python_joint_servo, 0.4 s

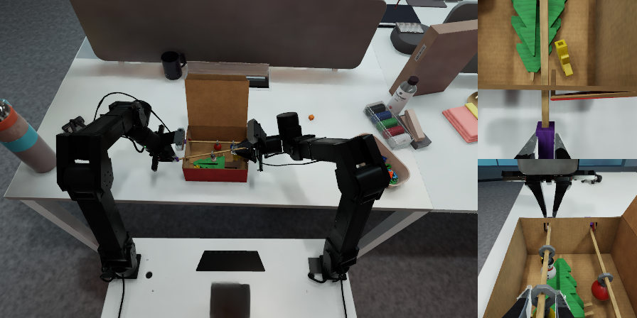R joints 21 106 57 11 -64 -36, 334 -10 122, 1 97 -26, 100 -1 0, 18. L joints -3 104 75 -57 30 88, 334 198 66, 1 -50 -87, -100 0 -1, 11. Camera -182 -1 871, 54 -2 -84, 0 -100 3
right.servo_j([0.365, 1.853, 0.994, 0.192, -1.109, -0.636])
right.gripper.move(0.018)
left.servo_j([-0.045, 1.813, 1.308, -1.001, 0.525, 1.527])
left.gripper.move(0.011)

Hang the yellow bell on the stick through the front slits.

right.servo_j([0.392, 1.878, 0.994, 0.255, -1.087, -0.592])
right.gripper.move(0.012)
left.gripper.move(0.000)
